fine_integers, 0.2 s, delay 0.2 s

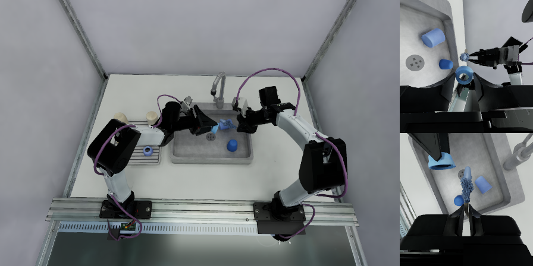R 324 -152 130, 23 68 -70, 94 -35 -4, 11. L 323 -35 151, 37 -90 -24, -5 -27 96, 47. Camera -169 15 931, 50 0 -86, 1 -100 1
32433,-15217,12980,-20887,-14213,-8522,1107,32285,-3501,15086,18123,2135,3846,4735

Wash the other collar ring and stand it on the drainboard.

33071,-14975,13619,-20844,-14123,-8894,0,32236,-3682,15708,17856,1865,3805,156
